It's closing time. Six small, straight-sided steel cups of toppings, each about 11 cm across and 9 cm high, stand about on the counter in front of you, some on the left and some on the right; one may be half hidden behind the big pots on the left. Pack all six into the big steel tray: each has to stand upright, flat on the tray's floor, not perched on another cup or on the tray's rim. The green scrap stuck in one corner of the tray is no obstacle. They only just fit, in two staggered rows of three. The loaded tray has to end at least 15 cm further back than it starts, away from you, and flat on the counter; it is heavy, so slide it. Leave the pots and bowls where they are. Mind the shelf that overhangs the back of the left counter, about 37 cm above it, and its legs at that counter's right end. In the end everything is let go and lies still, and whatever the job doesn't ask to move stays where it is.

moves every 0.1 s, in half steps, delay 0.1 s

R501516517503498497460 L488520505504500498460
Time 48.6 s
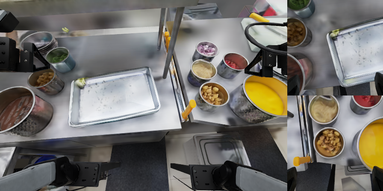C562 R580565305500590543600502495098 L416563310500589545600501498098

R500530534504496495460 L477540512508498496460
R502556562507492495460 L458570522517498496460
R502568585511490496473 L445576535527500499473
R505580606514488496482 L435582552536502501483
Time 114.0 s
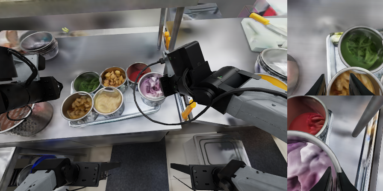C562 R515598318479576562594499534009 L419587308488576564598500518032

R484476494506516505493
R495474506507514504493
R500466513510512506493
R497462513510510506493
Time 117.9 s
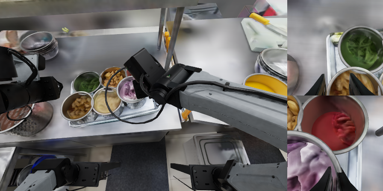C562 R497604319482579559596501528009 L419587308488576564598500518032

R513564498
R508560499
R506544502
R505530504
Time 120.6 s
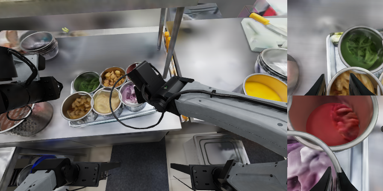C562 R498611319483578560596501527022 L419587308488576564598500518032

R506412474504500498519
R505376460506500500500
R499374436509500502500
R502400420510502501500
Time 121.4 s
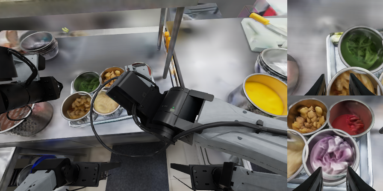C562 R489595298479570568596501529032 L419587308488576564598500518032

R460592427529516503500
R445600451532518509500
R441602471531516510500
R443594478529514512500
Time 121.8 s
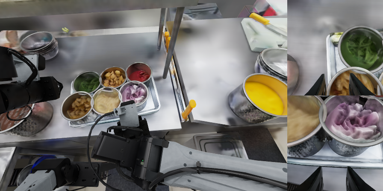C562 R479617285482560578597496525032 L419587308488576564598500518032

R448572487528512513500
R451558490525510513500
R464542493521508510500
R468530494516506509500
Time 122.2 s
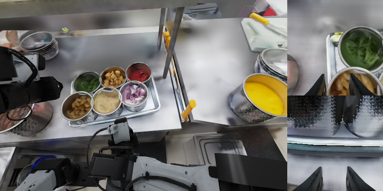C562 R473630282482552584598498522032 L419587308488576564598500518032

R477506499512504507500
R484494500509502505500
R493488502506502500500
R499492502
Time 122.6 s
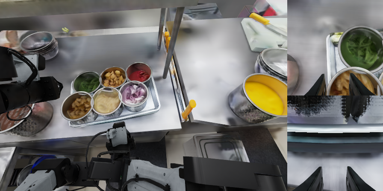C562 R470631283481548586598502521032 L419587308488576564598500518032

R500494500502500494500
R503496500504500493500
R503498500502500491500
R503498500502500491500
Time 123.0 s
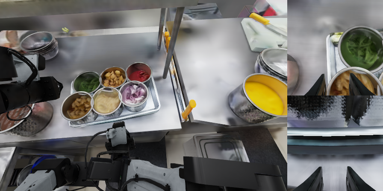C562 R470630283481548586598503520032 L419587308488576564598500518032

R504498498502500491500
R504498498502500491500
R504498498502500491500
R504498498502500491500
R504498498502500491500
R504500498502500491500
R506502500502500491500
R506504500501500493500
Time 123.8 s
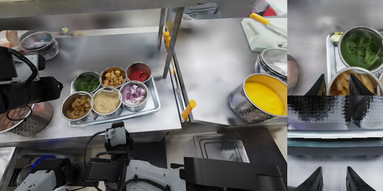C562 R470630283482547586598502520032 L419587308488576564598500518032

R506504500500500494500
R504504501
R503504500
R503504500
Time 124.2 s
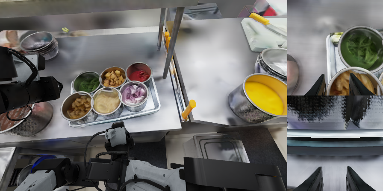C562 R470630283482547586598501520032 L419587308488576564598500518032

R503504500
R503504500
R503504500
R503504500
R503504500
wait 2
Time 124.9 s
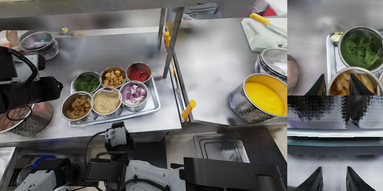C562 R470630282483547586598500520032 L419587308488576564598500518032

hold
hold
R497502513500498500540
R494500526500498500540
R489500538500500500539
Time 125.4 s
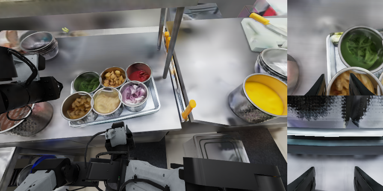C562 R470630283482547586598499521071 L419587308488576564598500518032

R488502545500500500519
R484502547499498502510
R481502544
R480500536497494503500
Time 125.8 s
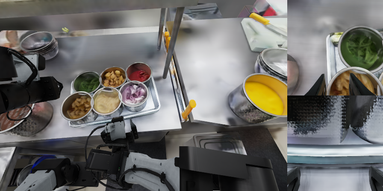C562 R470631289484547587598497519090 L419587308488576564598500518032

R479496532497496503500
R481488539500498506500
R480480546501500508500
R481472563504502511500
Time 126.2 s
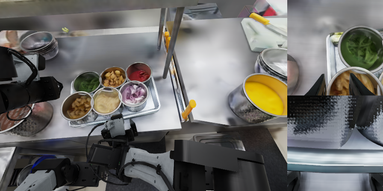C562 R469634291484551585598496522090 L419587308488576564598500518032

R478464578508506515500
R477454598513508516500
R479448618516510516500
R479442634517512517500
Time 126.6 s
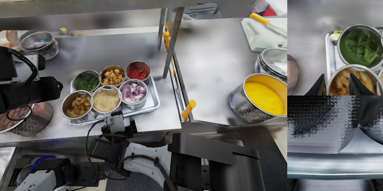C562 R467635296483552584598497521090 L419587308488576564598500518032

R483438645520514520500
R486432647522516521500
R491428650525518523500
R492428643523518522500
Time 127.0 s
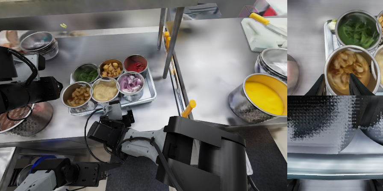C562 R464635309484551584598497521090 L419587308488576564598500518032

R493428638523516522500
R495426637522516524500
R496426635522516524500
R496426635522516524500
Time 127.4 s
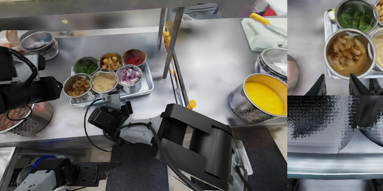C562 R462635318484551584598497520090 L419587308488576564598500518032

R496424635523514525500
R500426618522514524500
R504424613522514524500
R505424609522514524500
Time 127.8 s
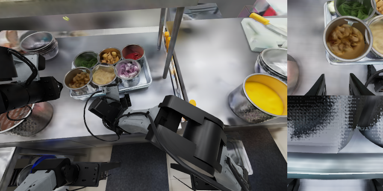C562 R461635326484551585598497520090 L419587308488576564598500518032

R503424608522514524500
R505424603523514525500
R506424602523514525500
R508424599522514524500
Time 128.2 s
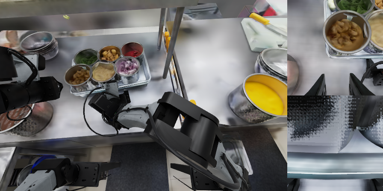C562 R459635330485551585598497520090 L419587308488576564598500518032

R510424597522514524500
R510424597522514524500
R510424597522514524500
R511424596523514525500
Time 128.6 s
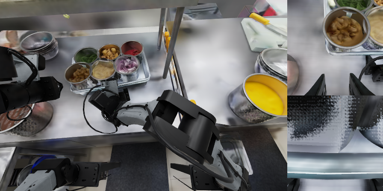C562 R458635333485551585598497520090 L419587308488576564598500518032

R513424590523512525500
R514424585522512524500
R514424583522514524500
R514424583523514525500
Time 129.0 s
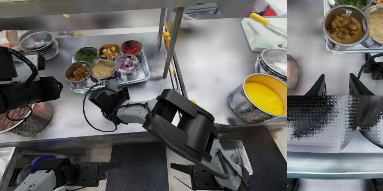C562 R458635334485551585598497520090 L419587308488576564598500518032

R514424583523514525500
R515424581523514525500
R515424581523514525500
R515424581523514525500
R516426558520512522500
R517426533517510520500
R520428504516508519500
R523432475511508515500
R517434467508506515500
R505440454505502512500
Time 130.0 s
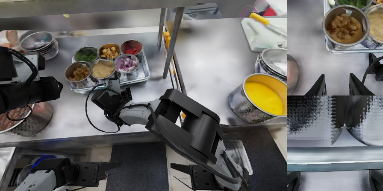C562 R463632332487548587599497516090 L419587308488576564598500518032

R498456443502498510500
R502468442498496506500
R504472451498498506500
R506470474499500507500
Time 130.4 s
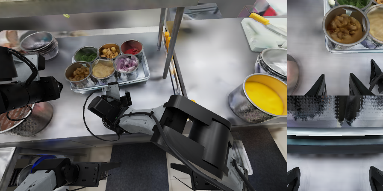C562 R462630323486550586598497518090 L419587308488576564598500518032

R505468478500500506500
R505468478500500506500
R505468475500500506500
R502468476502498507500
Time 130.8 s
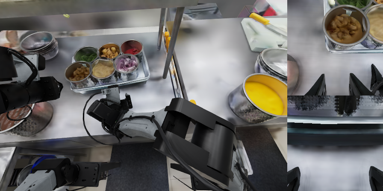C562 R463630320486551585598496518090 L419587308488576564598500518032

R502468479501500508500
R504470480499500507500
R503468481499500507500
R503468484502500507500
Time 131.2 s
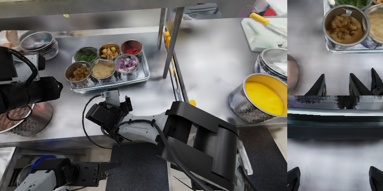C562 R463630317486552584598496519090 L419587308488576564598500518032

R503470490502500507500
R504470495502500507500
R503470497502500507500
R503470497502500507500
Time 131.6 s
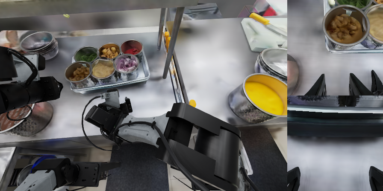C562 R463630316486552584598496519090 L419587308488576564598500518032

R501468498504500508500
R501468498504500508500
R501468498504500508500
R501468498504500508500
R501468498504498508500
R501468498502498510500
R497470500502498510500
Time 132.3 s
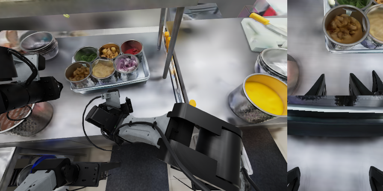C562 R464629316486552584598496518090 L419587308488576564598500518032

R493474502504498508500
R493480502502498507500
R494480500502498507500
R493480502502498507500
R493480502502498507500
R493480502502498507500
R494480500502498507500
R493480502502498507500
R494480500502498507500
R494482500502498507500
R494482500502498507500
R494484500502498507500
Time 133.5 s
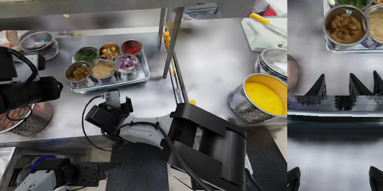C562 R464629316486551585598497518090 L419587308488576564598500518032

R496484502
R497484500
R497484500
R497484500
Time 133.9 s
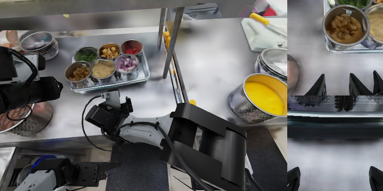C562 R464629316486551585598497518090 L419587308488576564598500518032

R494484500
R494484500
R494484500
R494484500
R494484500
R494484500
R496484502
R497486500
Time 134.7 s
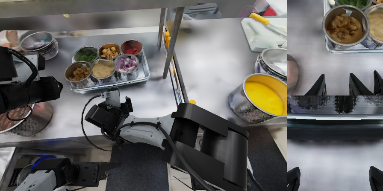C562 R464628316485551585598498518090 L419587308488576564598500518032

done
